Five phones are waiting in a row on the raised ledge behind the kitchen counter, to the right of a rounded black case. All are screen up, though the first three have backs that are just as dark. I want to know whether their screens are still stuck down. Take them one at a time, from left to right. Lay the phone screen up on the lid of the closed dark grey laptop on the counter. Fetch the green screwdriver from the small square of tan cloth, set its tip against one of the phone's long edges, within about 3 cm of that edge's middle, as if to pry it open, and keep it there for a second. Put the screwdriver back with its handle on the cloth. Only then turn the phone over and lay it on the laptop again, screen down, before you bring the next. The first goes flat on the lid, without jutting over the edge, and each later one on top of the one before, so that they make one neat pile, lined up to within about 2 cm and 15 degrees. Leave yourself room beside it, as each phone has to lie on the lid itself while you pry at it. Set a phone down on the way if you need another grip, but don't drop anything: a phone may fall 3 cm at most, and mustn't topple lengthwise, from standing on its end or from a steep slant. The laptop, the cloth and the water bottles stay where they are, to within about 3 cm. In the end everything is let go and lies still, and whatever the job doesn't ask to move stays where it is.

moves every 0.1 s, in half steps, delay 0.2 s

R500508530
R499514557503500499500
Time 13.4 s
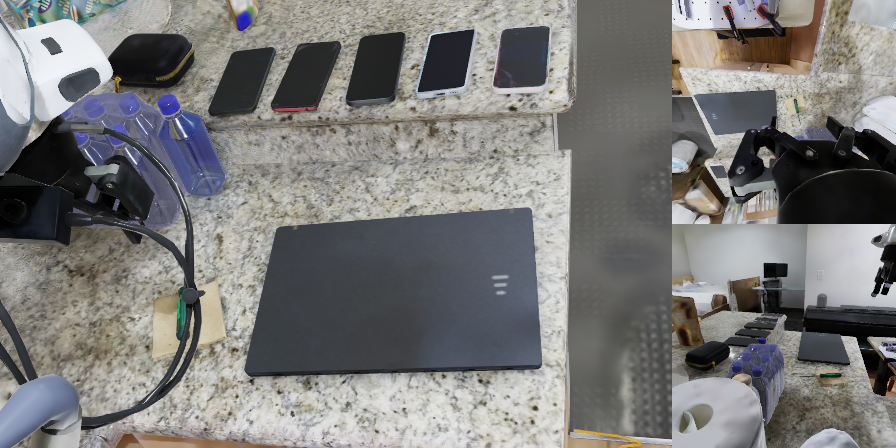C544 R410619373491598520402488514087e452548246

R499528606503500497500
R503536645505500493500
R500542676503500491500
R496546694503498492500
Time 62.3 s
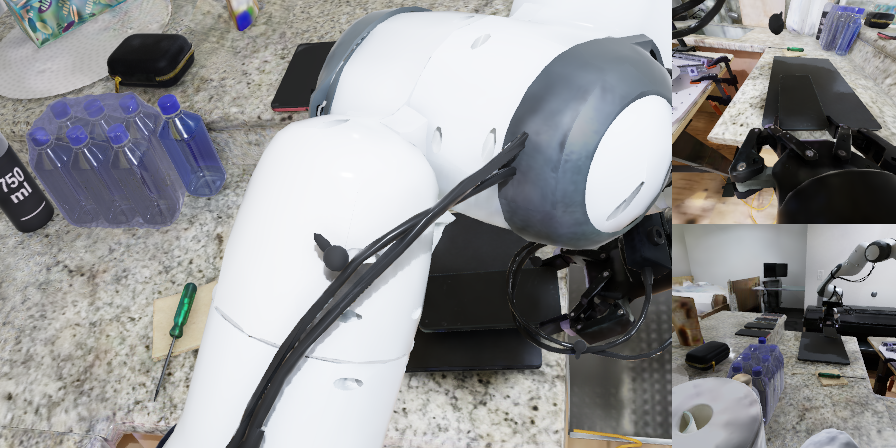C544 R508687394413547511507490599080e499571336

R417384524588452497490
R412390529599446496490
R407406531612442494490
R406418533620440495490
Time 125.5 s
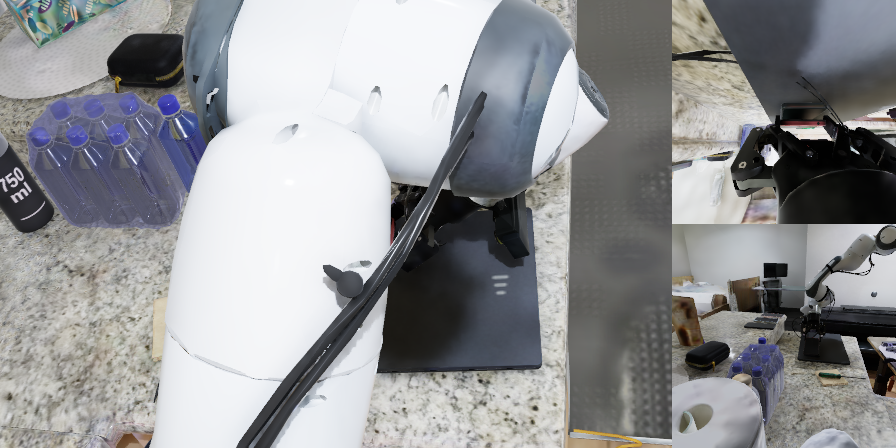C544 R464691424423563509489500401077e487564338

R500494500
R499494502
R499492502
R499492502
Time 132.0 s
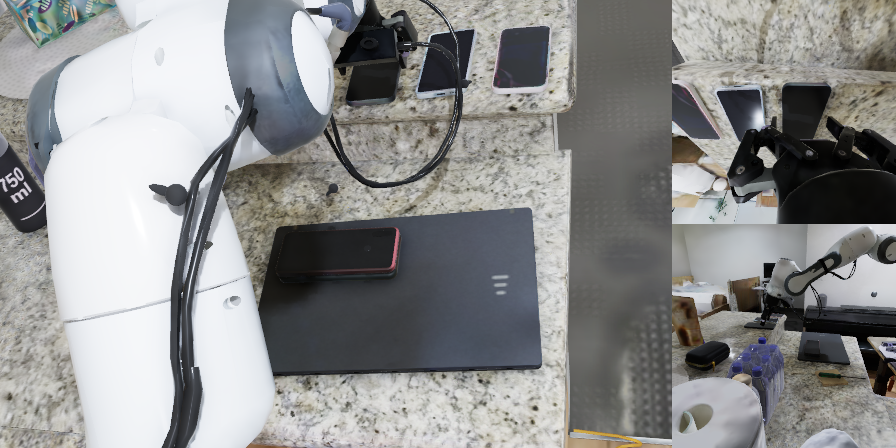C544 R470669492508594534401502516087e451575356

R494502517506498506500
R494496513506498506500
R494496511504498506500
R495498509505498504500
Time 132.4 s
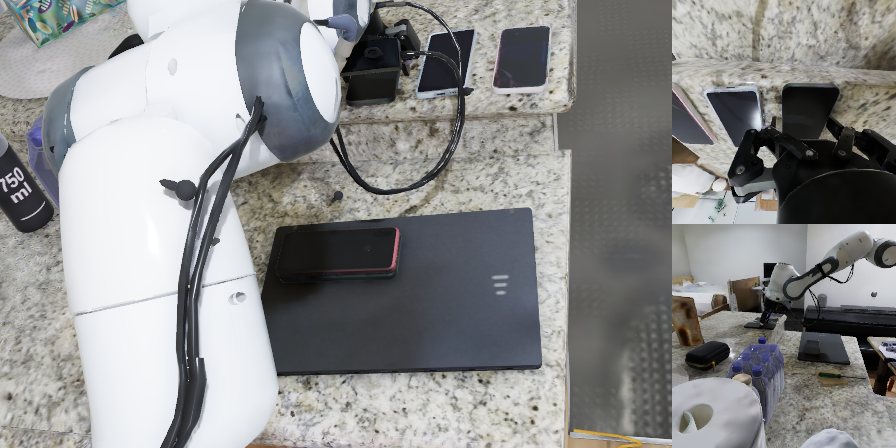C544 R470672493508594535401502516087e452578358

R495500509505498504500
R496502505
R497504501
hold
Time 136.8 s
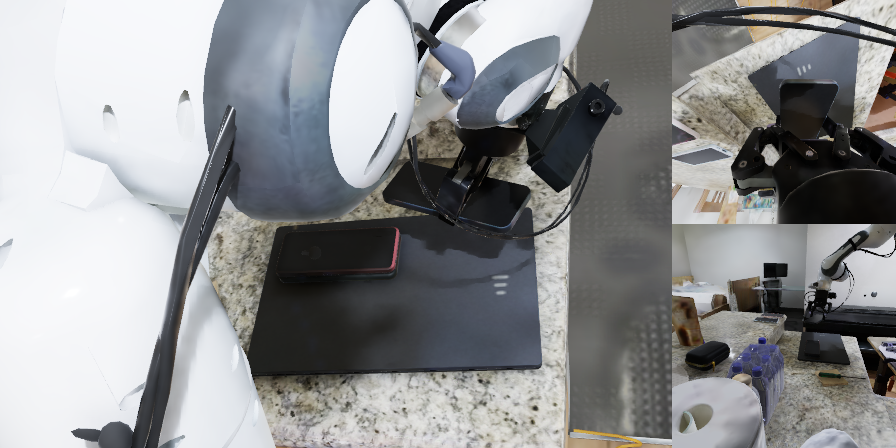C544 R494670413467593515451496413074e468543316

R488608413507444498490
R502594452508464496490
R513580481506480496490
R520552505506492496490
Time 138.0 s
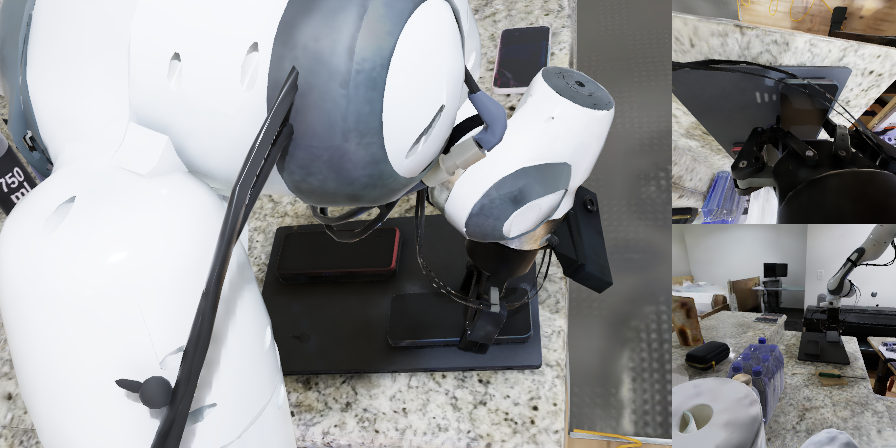C544 R490694391462593502490498401074e473547321

R509508518
R511504518
R511504518
R507504515
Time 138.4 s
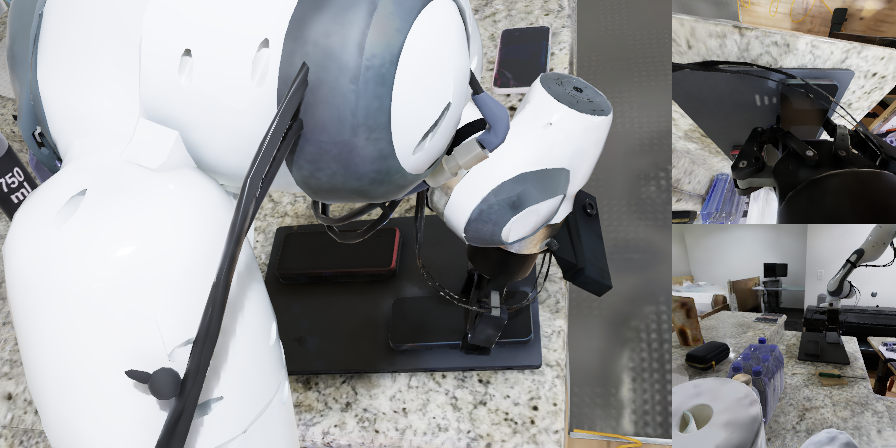C544 R490695391463593502490498401074e473547322

R505504510
R502504505
hold
hold
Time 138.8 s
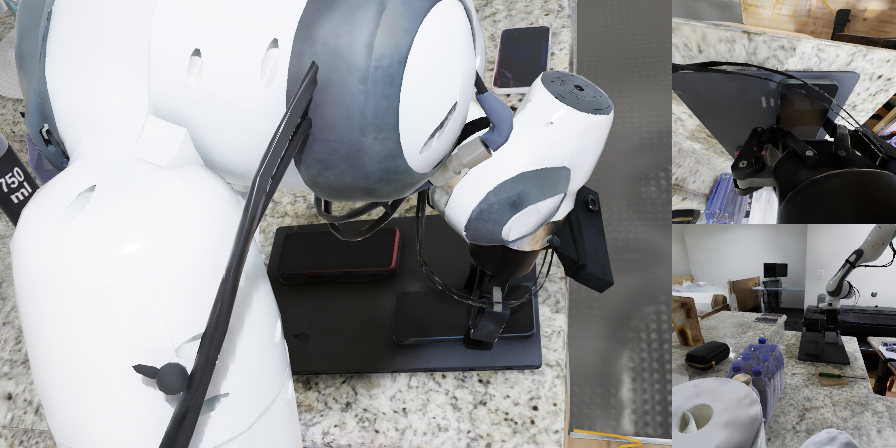C544 R491696393463593504489500401074e474548323

hold
hold
hold
R501498498500500500514
R501498498500500500513
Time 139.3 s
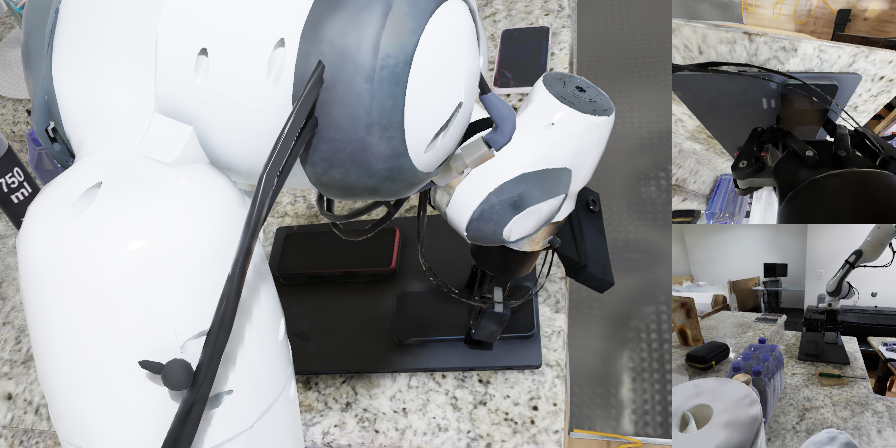C544 R491696394463593504489500401074e474548323

R501498498500500500513
R501498498500500500507
R499498496
R499498496
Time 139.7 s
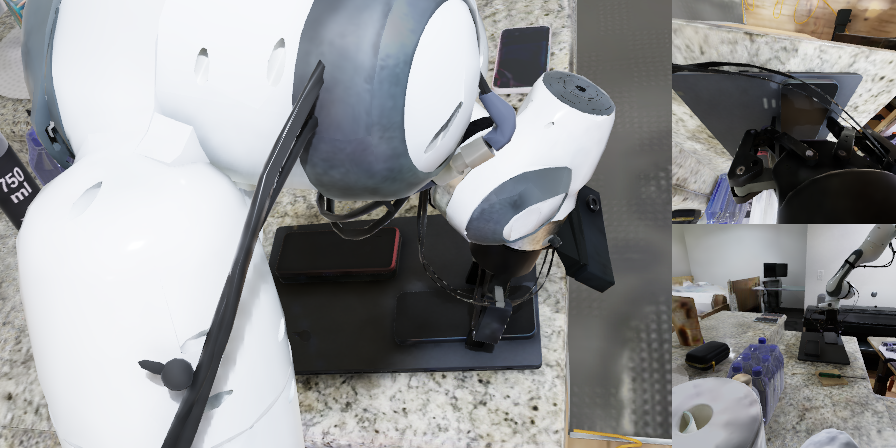C544 R491696394463593504489500401088e474548323

R499498496
R499498496
R498498495
R498498495
R497498497
R497468497
R495436496
R450416504494522498500
R408406510490544492500
R355424515483566488460
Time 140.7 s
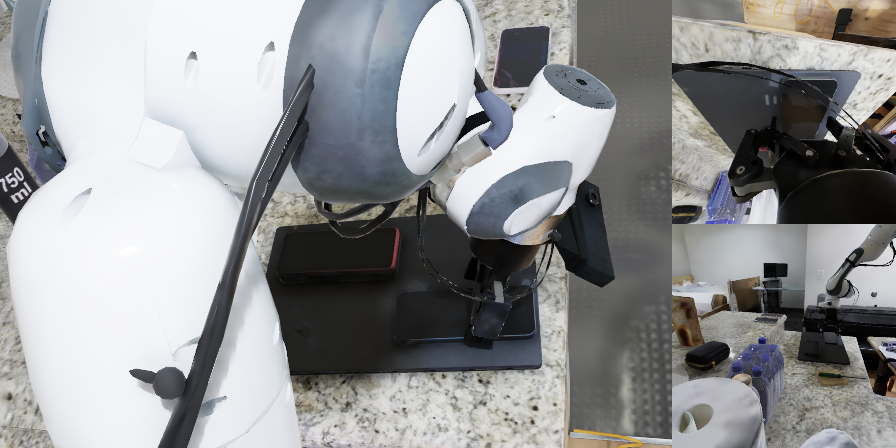C544 R491693395463593505488500401087e472547321

R318446519482576485460
R304468521481584483460
R318482517481584483469
R371492511486566487479
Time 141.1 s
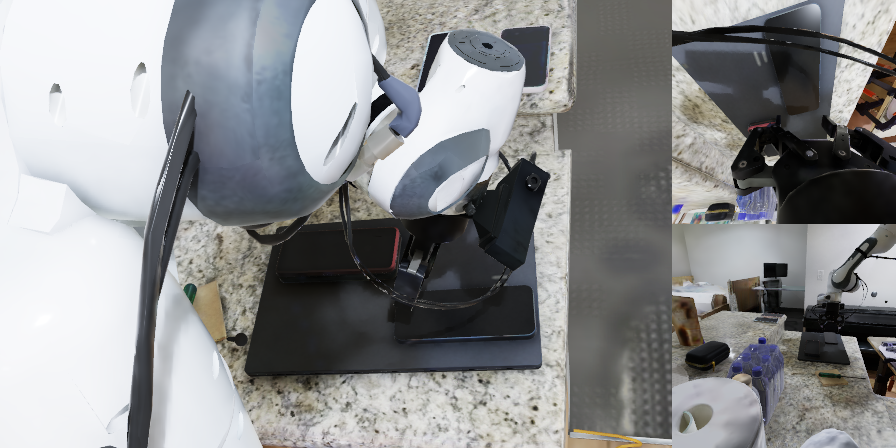C544 R472682399468595508460494408070e462541313

R390496513488562485489
R430500512491548489500
R418500518489552488500
R426500517491544489500
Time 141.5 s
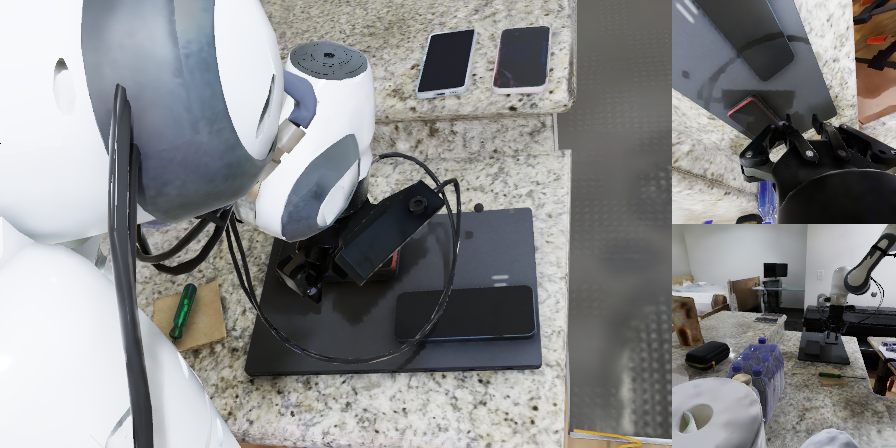C544 R448680401477597509432490427043e454540309

R407504523491550489500
R414506523493544491500
R397508530491550490500
R409510532492544493500
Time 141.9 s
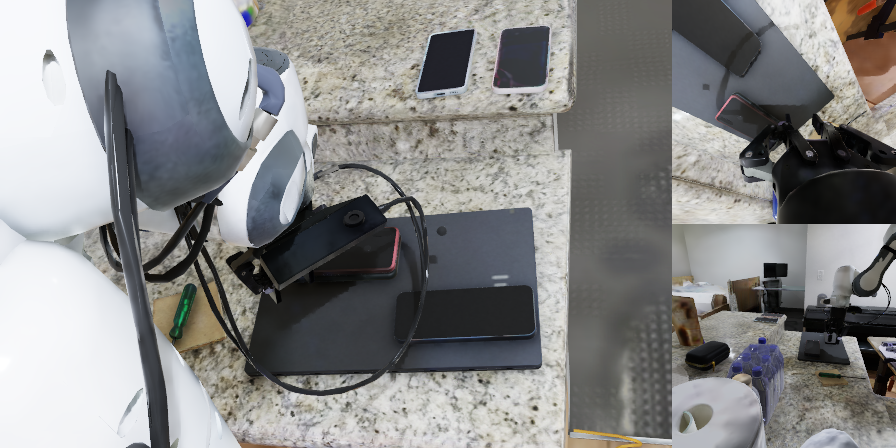C544 R435679402485598508415491447044e452540309

R391516539491550490500
R405518535492544493500
R383522538488552492500
R405520531489544494500
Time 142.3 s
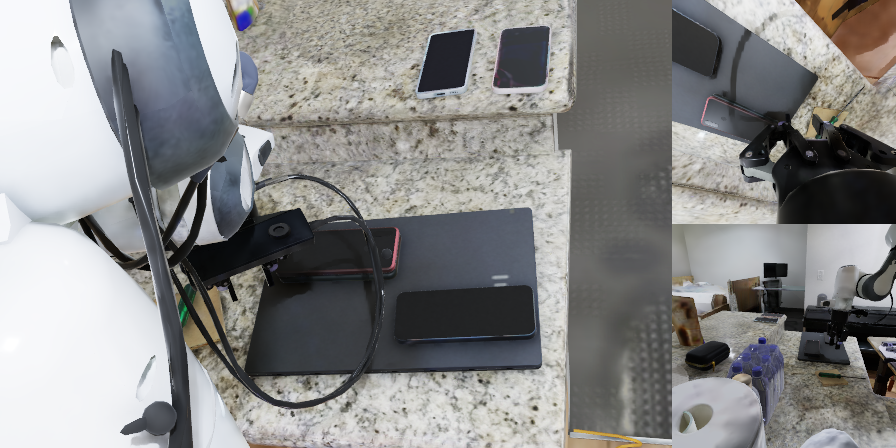C544 R424679404490599508407494465044e450541312

R388522535486550491500
R377524538484556490500
R388524537487554489500
R401524536489546490500
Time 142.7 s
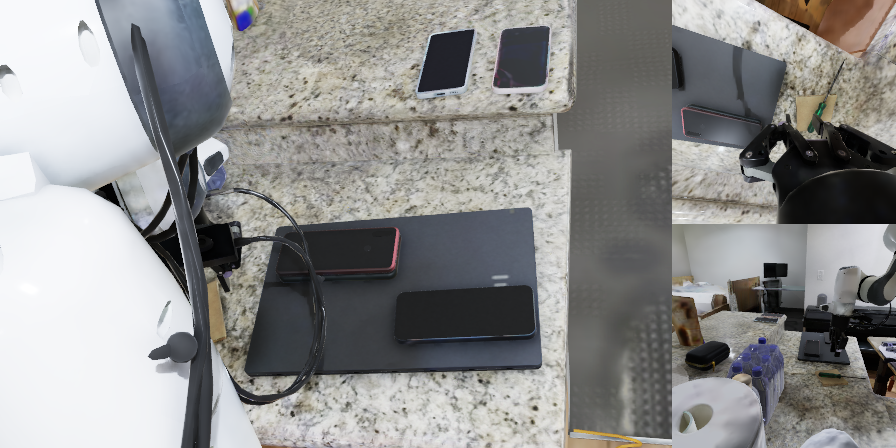C544 R408680407494600505401495488044e447543318

R441524530492530493500
R474522527494518494500
R495518521496510494500
R502516518498506493500
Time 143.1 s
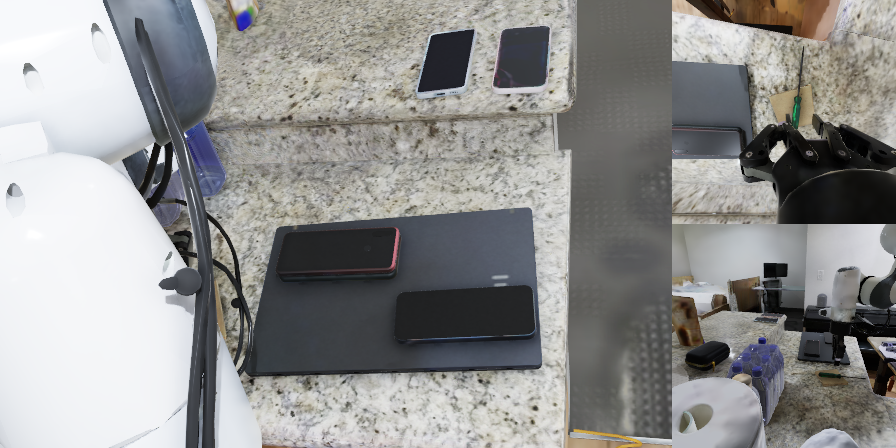C544 R394681409497600501400497508044e444547325

R500514513498504493500
R499512510498502493500
R495512507
R495508507
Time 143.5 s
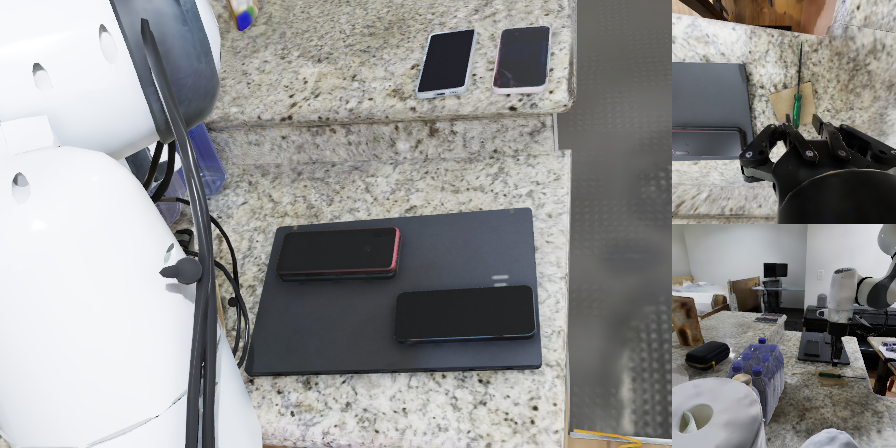C544 R395682411498600500401498511044e443548327

R497506503
hold
hold
R503498499
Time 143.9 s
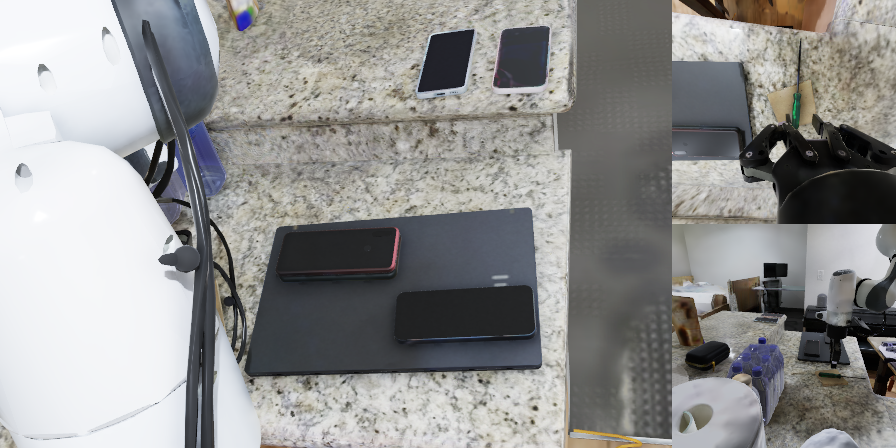C544 R394684412500600499401500511044e442549329

R503496499
R503496499
R503496499
R501496498
R501496498
R501496498
R501496498
R503518499
R503538499502502501500
R500560500
R498580499
R494582500
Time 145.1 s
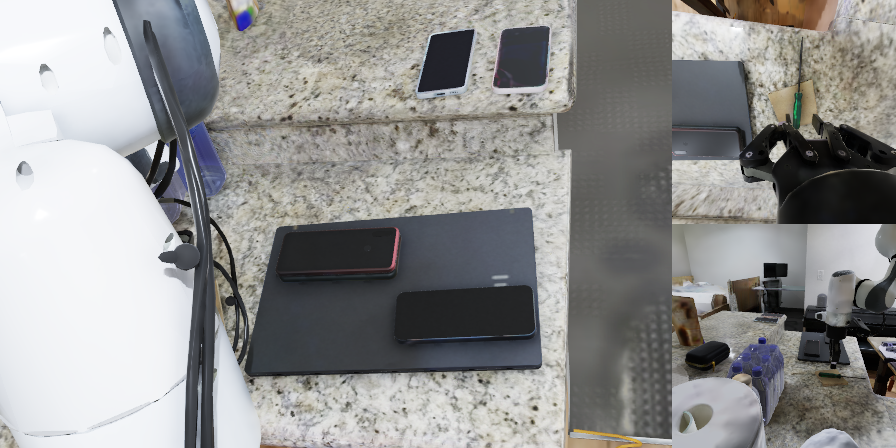C544 R394685412501600499401501511044e442550330

R493576502
R492552504
R492532506
R491516507
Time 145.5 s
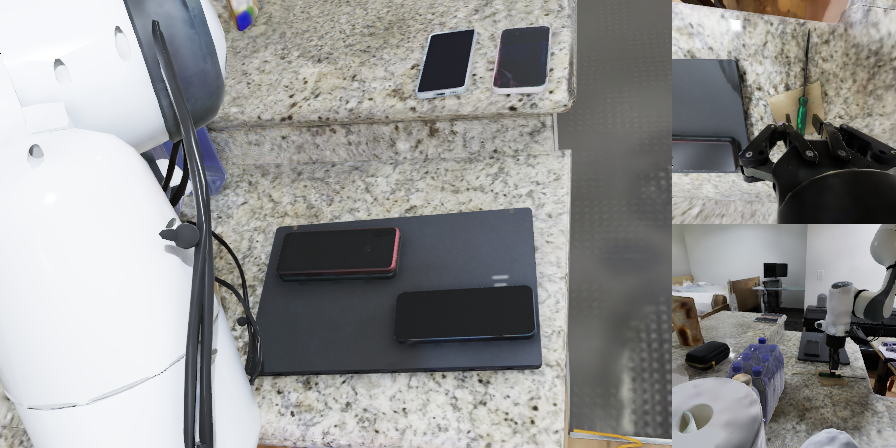C544 R395694411501600499401501512044e441553335

R491510507
R491508507
R492510506
R495510502
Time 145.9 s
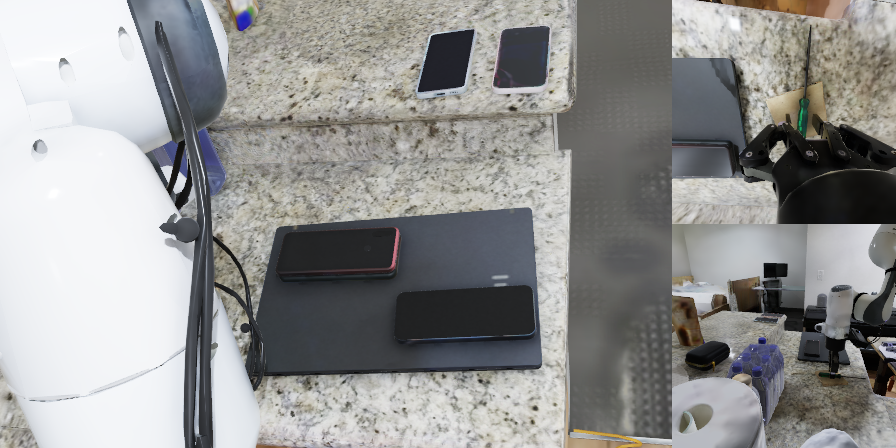C544 R395696411501600499401501512044e441554336

R497508501
R500504500
hold
hold
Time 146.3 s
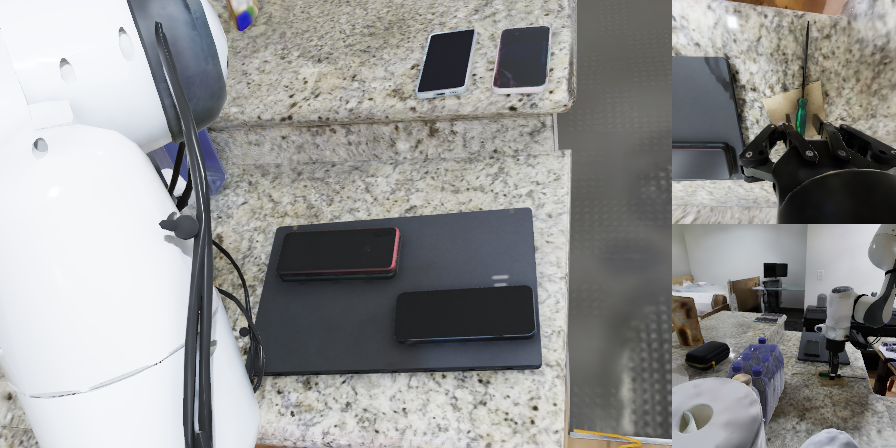C544 R394697412500600500401500512044e441555337

hold
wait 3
R500498500498500499460
R500498500498500499460
R501498498498500499460
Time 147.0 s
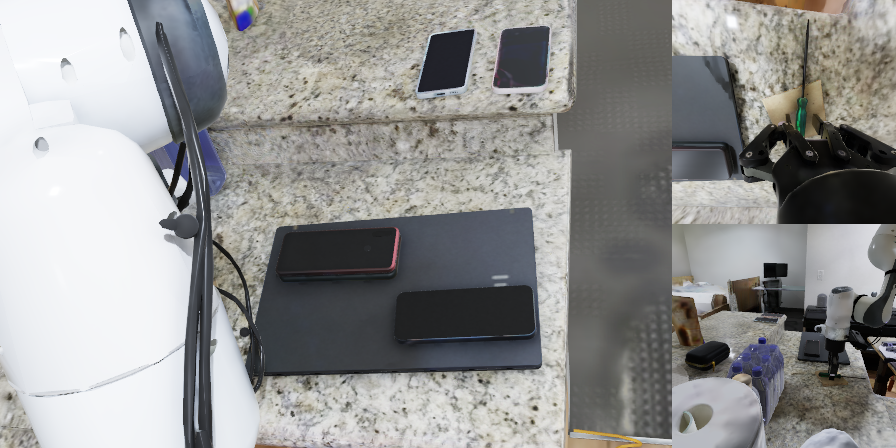C544 R394697412500600500401500512041e441555337

R501500496498500499469
R501500496498500499478
R501500496498500499482
R501500496498500499482
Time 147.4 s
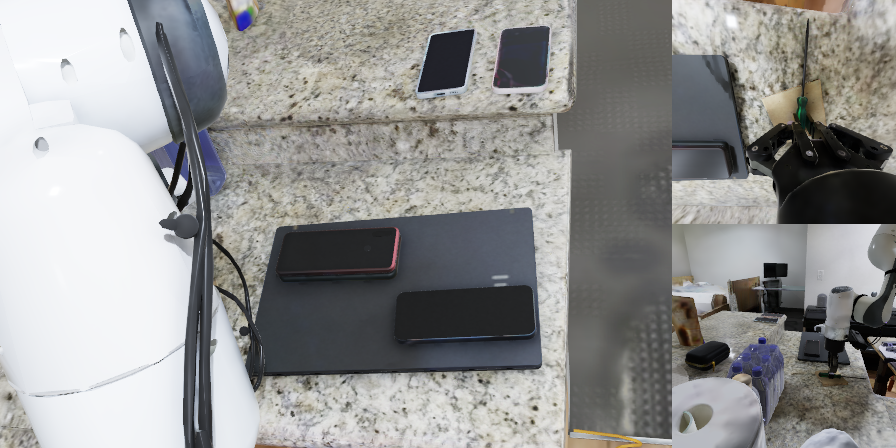C544 R394697412500600500401500512018e441555337

R501500496498500499482
hold
hold
hold
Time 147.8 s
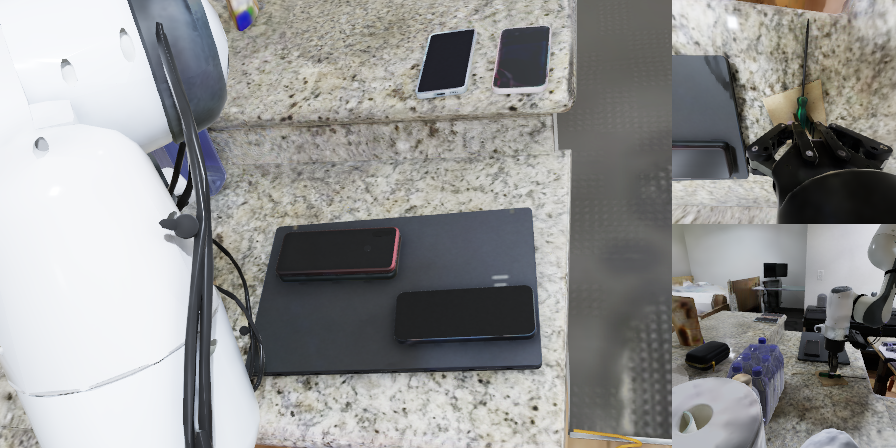C544 R394697412500600500401500512018e441555337

hold
R499472497
R500446500
R529410508504500501490
R559380518508500503490
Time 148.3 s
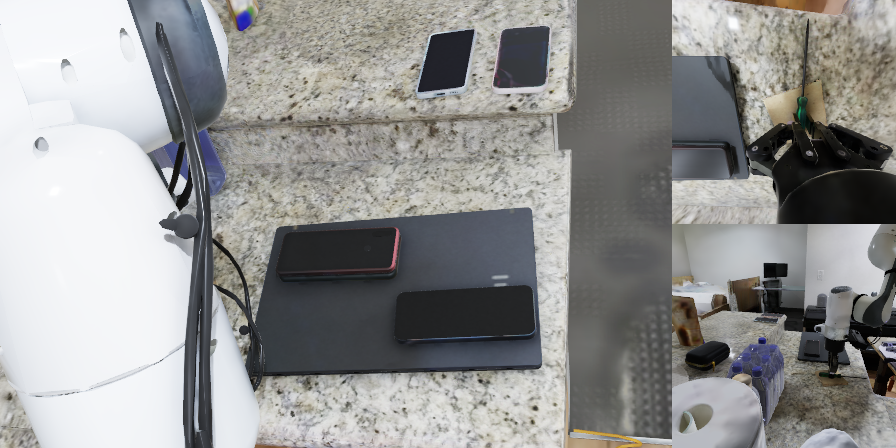C544 R394696412501600499401501512018e441554336

R610390530512498502490
R647414534515498501490
R669444531517498500490
R676464529517498500490
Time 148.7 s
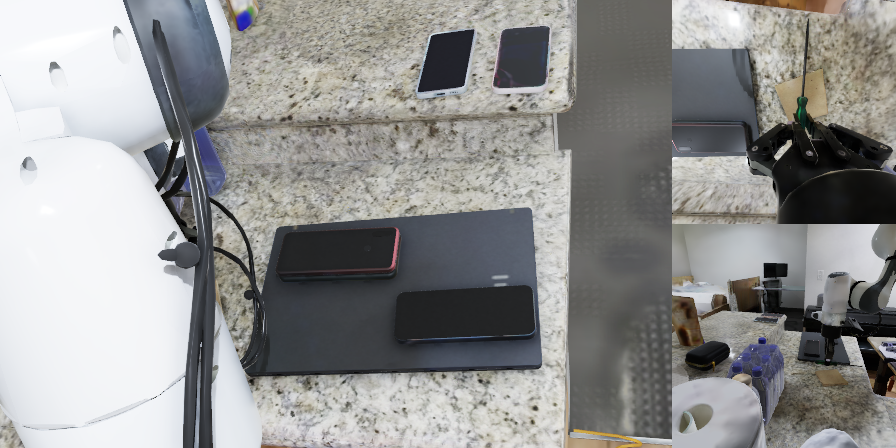C544 R402684417501600503401500513018e444550330

R672474534519496500490
R667474537521496501490
R664474540523496502490
R661474541523496502490
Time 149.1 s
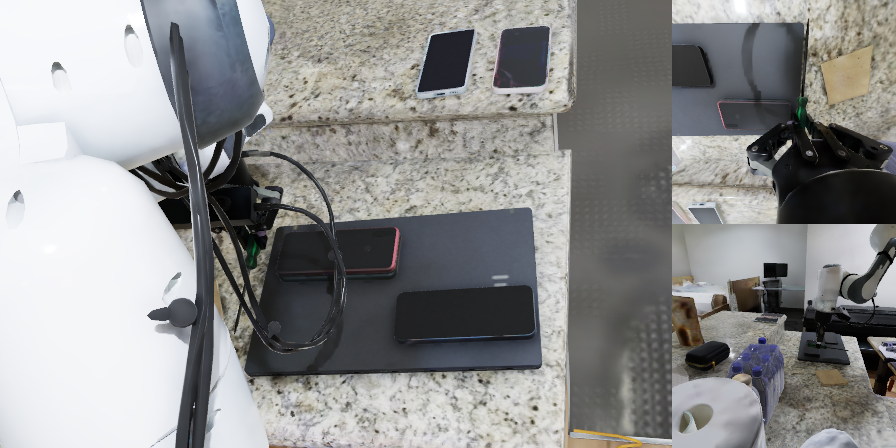C544 R432678424503599510401501513018e452546325

R663476544523496502490
R663478544523496500490
R664482546523496500490
R663486550523496500490
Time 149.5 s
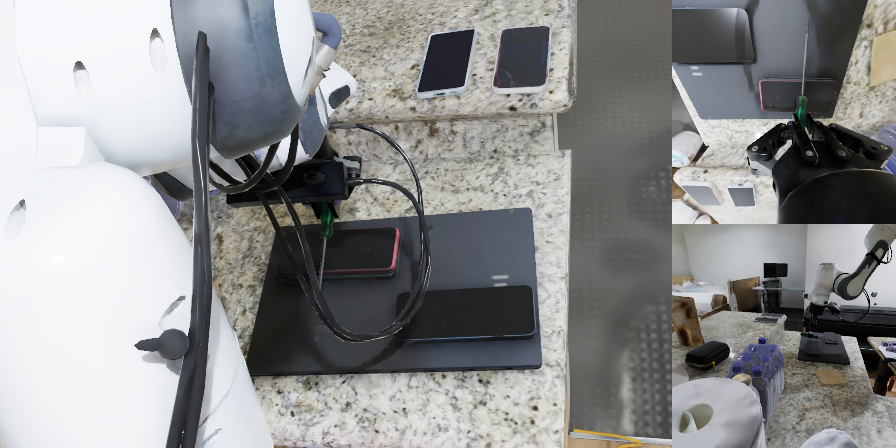C544 R454676431503598517401501513018e457546324

R659492553522496499490
R657498559522496499490
R627520548518498498490
R595540537515498499490
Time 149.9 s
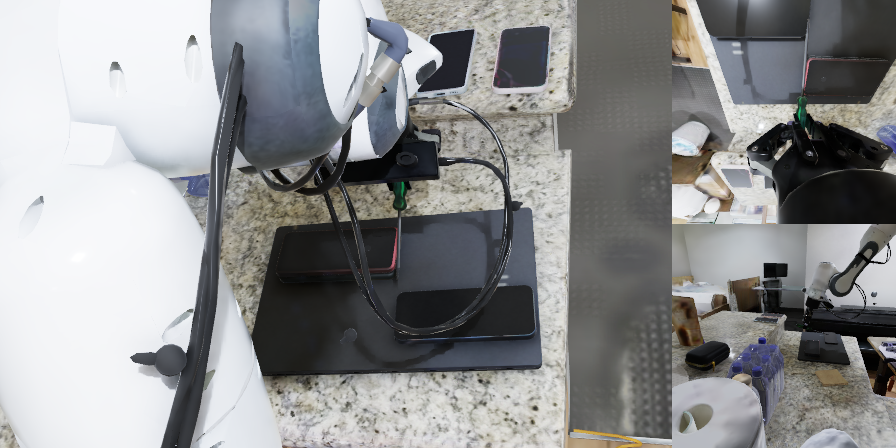C544 R481673436503596527401500512018e463547325

R552554522513498500490
R521556512510496501490
R507538511508496501490
R502518511509498499490
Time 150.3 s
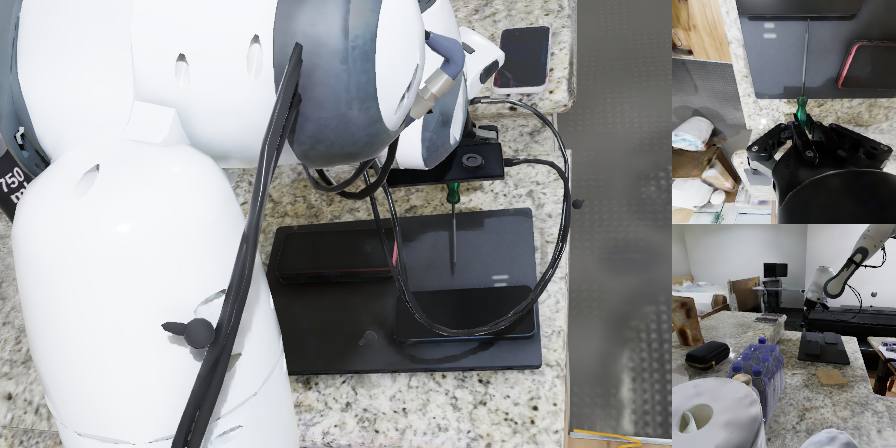C544 R493679438504595530401500512018e468550329

R504502512507498498490
R505492510507498498490
R505492510507498498490
R505492510507498498490
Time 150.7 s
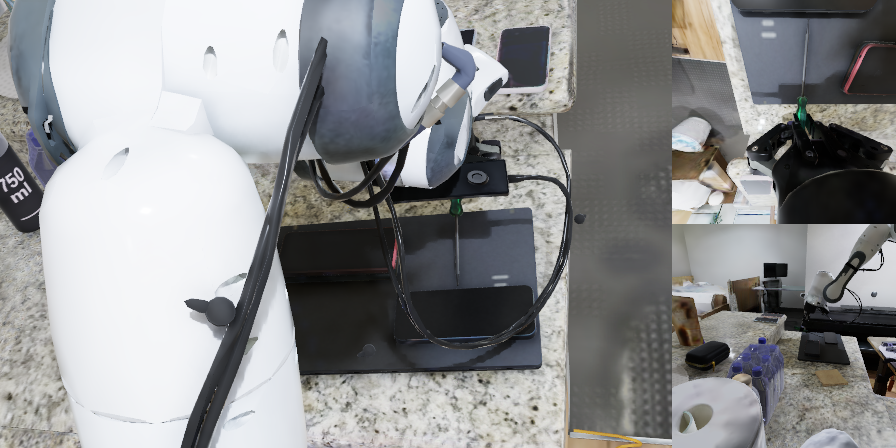C544 R492683438503595531401499512018e470552331

R504494508506498500490
R503496503
hold
R503502497
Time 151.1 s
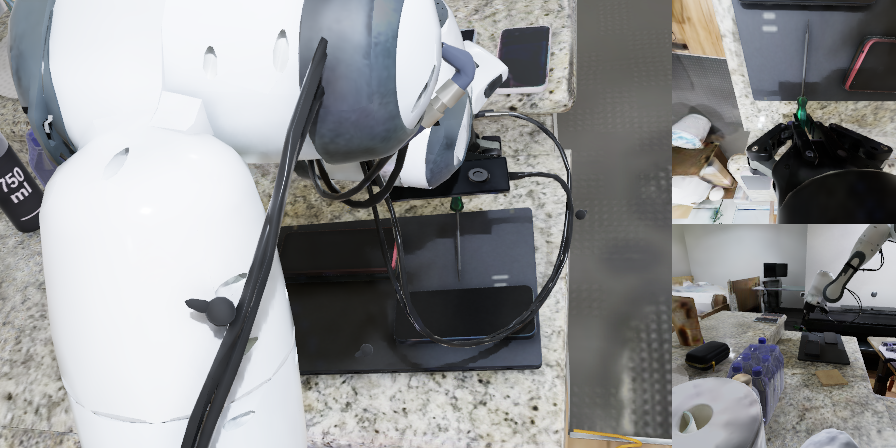C544 R493682440503594533401500511018e470552331

R501502496
R499504496
R499502497
hold
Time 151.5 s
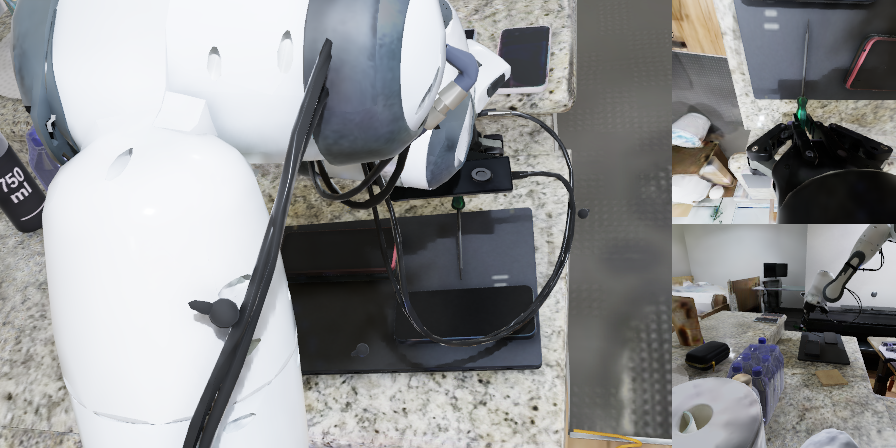C544 R493682440503594534401499511018e470552331

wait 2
R498504493
R496506488
R495508483
R494506485500498500490
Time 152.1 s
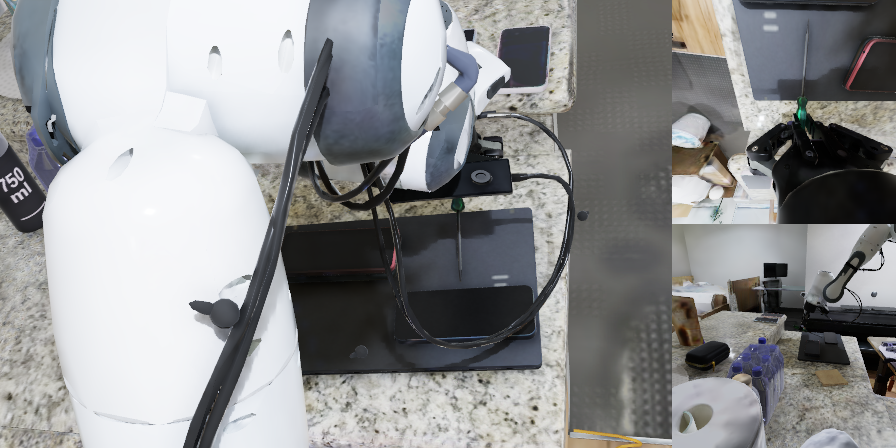C544 R493683439503594534401499511018e470552331

R496502486
R497500484
R499496485
R498496480
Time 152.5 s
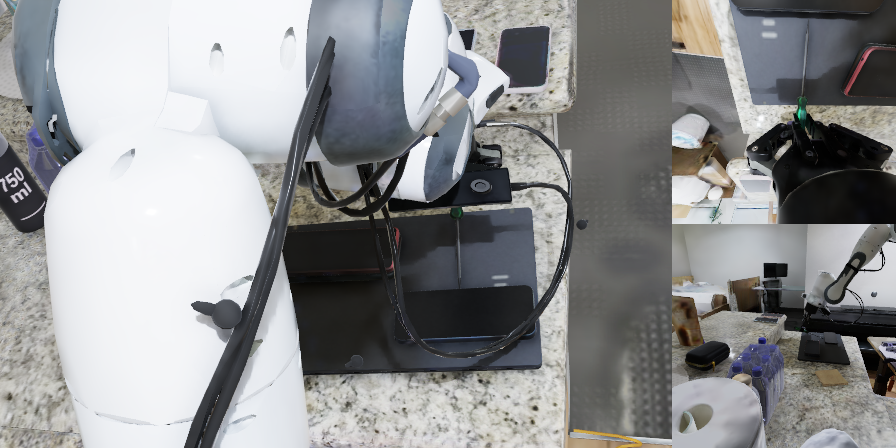C544 R492684438502594534401499510018e471552331

R498496482
R499494485
R498490487
R498490489
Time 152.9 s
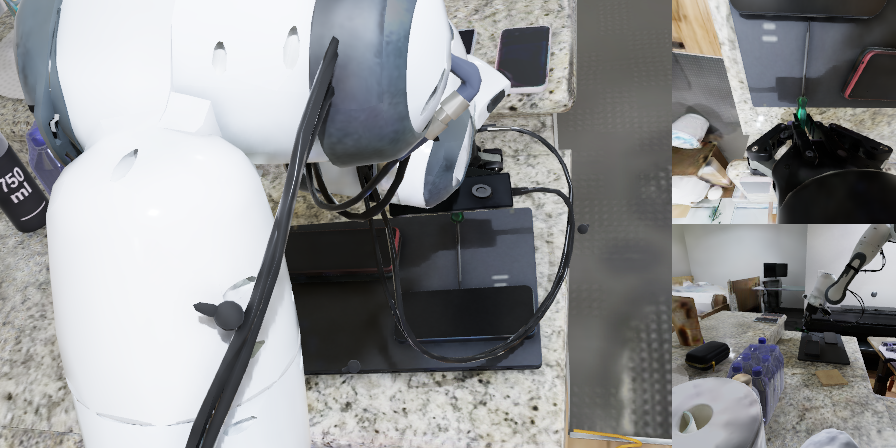C544 R492685436502594534400499510018e471552331

R498490489
R498490489
R499490491
R498492493
R499494496
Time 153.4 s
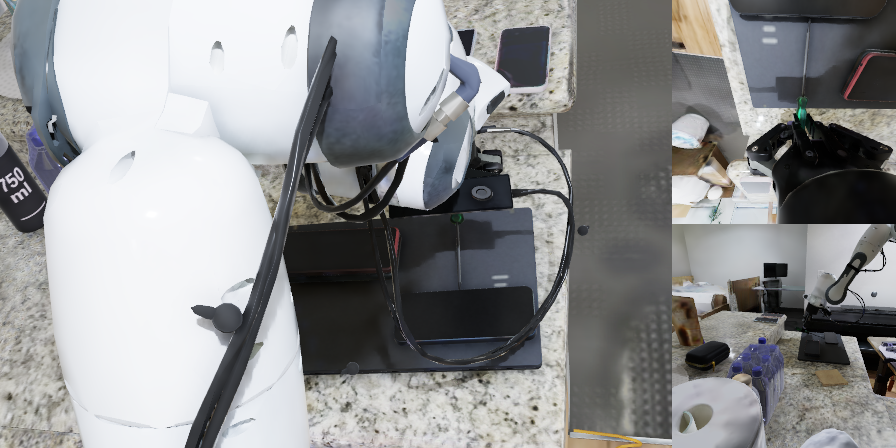C544 R492685436502594534400499510018e471551330

R499498497
hold
hold
hold
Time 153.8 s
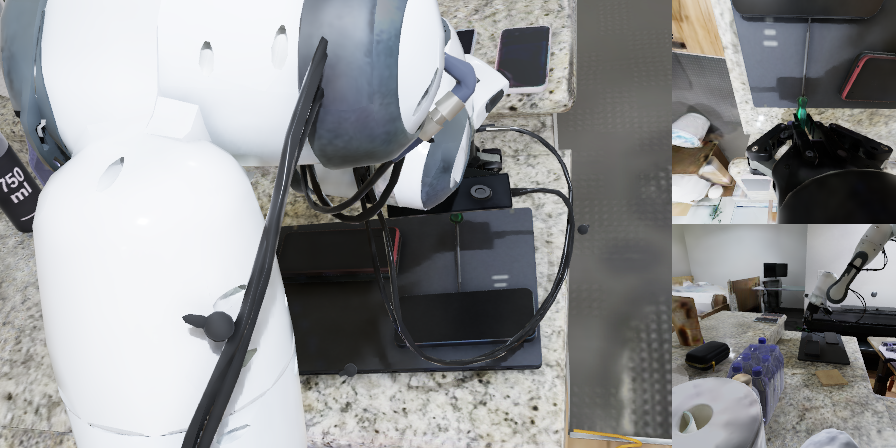C544 R492683435503594534400499510018e470550329

R500502500
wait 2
R500502500
hold
R500500500
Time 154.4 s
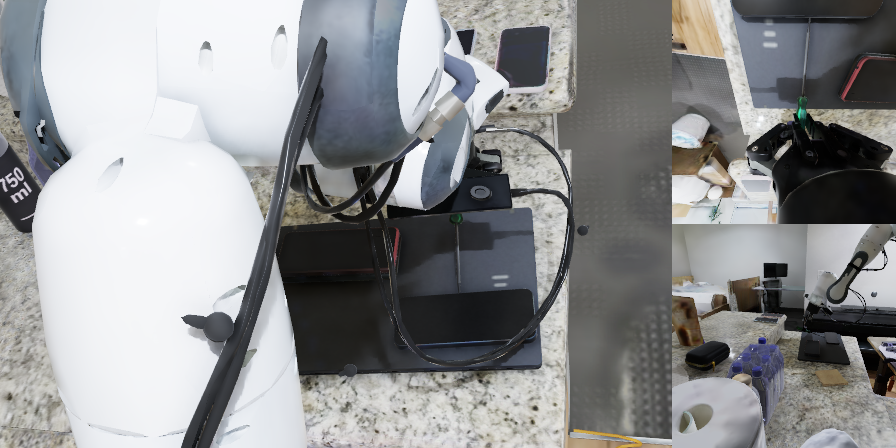C544 R492684435503594534400499510018e470550329

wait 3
R501500498
hold
hold
R499474508
R500450519
R454440510494500498490
R407438500492500499490
R360454481487502500490
R338472467485502499490
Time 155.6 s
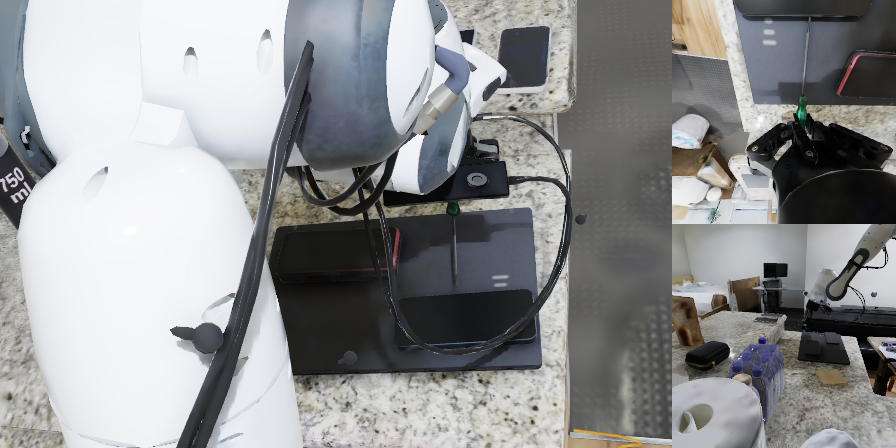C544 R488678436502595532400499509018e467548327

R335486451484502499490
R341496445484504497490
R348500445484504497490
R349504448484504497490
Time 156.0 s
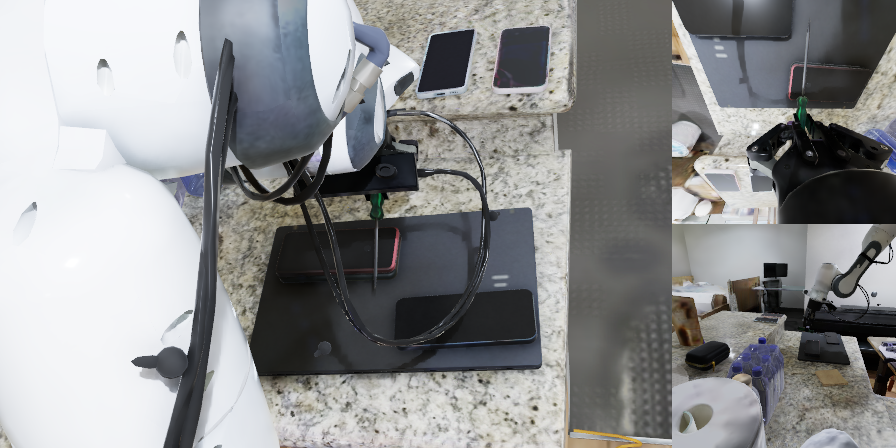C544 R464675432500597524400497509018e460545323

R348508450484504497490
R345512453486504497490
R344518455486504497490
R345522459486502497490
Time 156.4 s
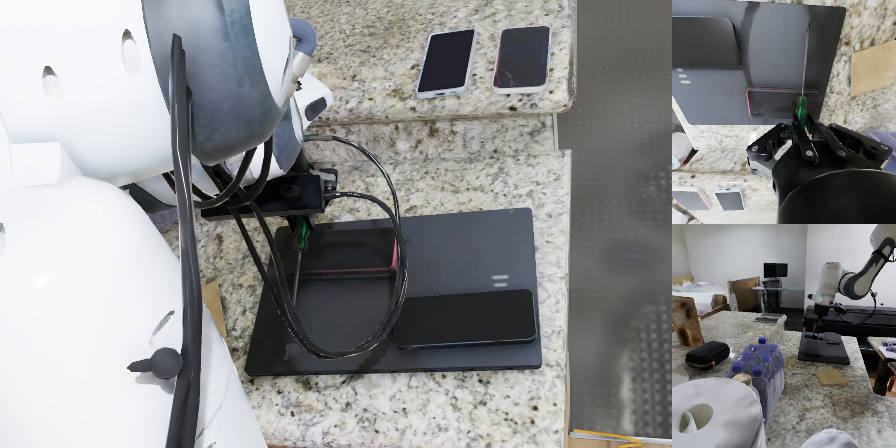C544 R436676423499599514401498510018e452544320

R343528465486502497490
R340534472485502499490
R348552481485504499490
R358570487487504500490
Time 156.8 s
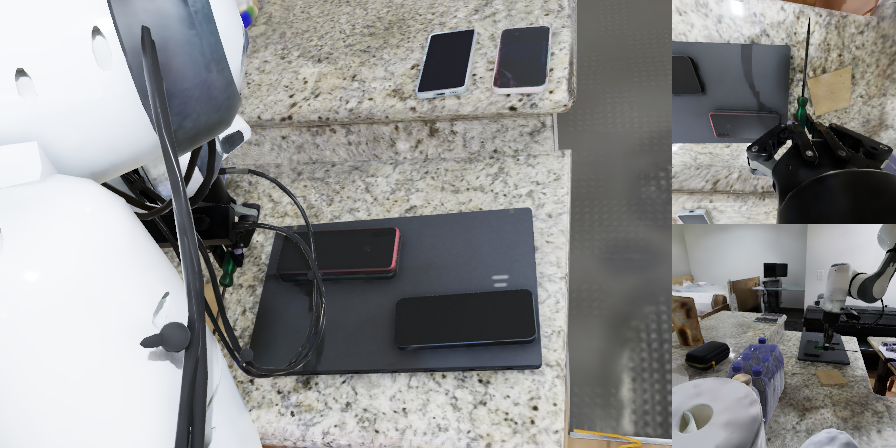C544 R412678413499600506401499510018e447545322

R404592501492504499490
R445606513494502498490
R478596522
R491580531
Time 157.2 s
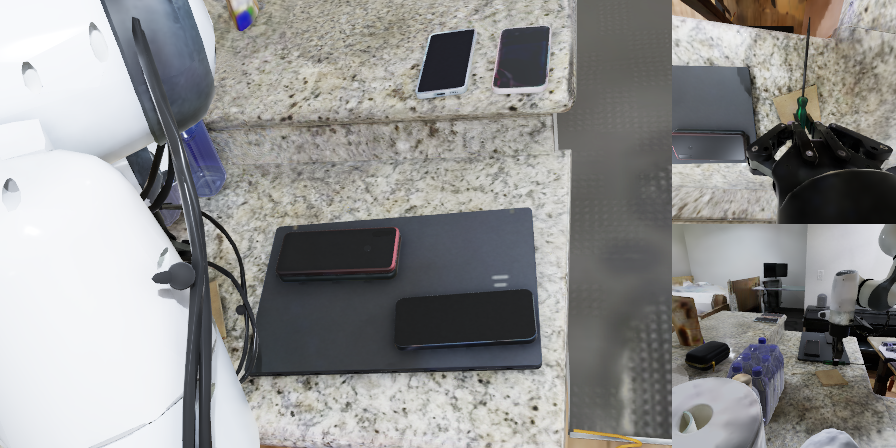C544 R395687408499600498401499511018e443549328

R495554532
R494530530507502498490
R491516526507502498490
R491510525507502498490
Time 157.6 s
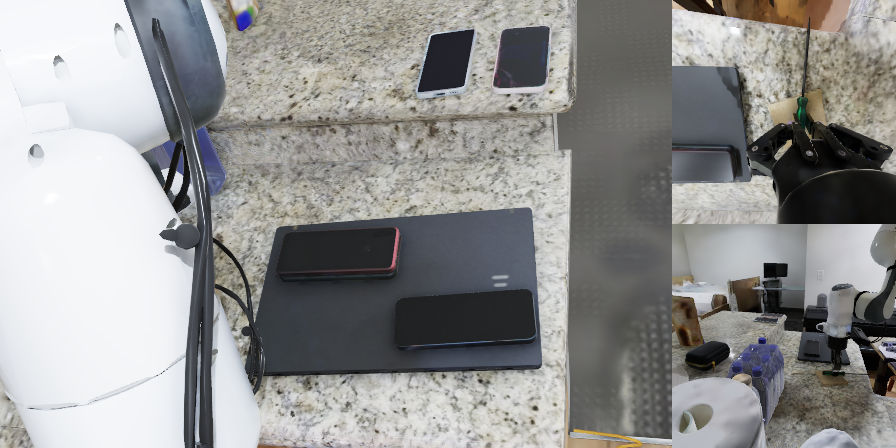C544 R395696408499600496401499511018e441553335

R490510522507502498490
R493510521507502498490
R494512517
R496512511
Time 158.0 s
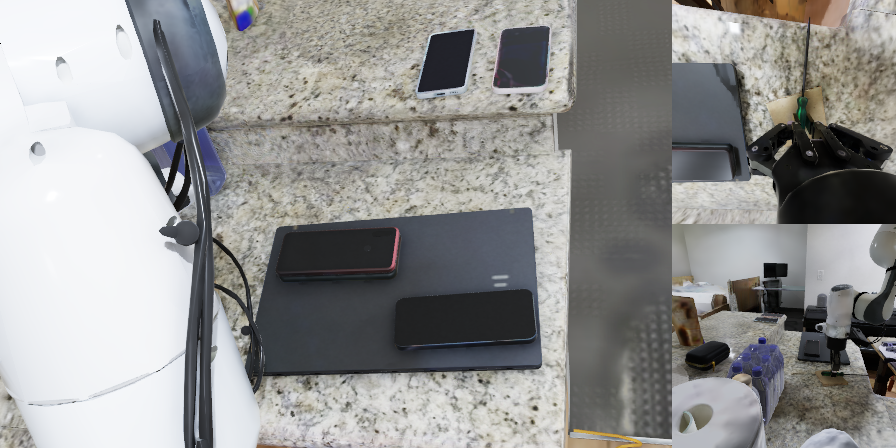C544 R395696410500600498401500512018e441554336

R497508508
R499504504
hold
hold
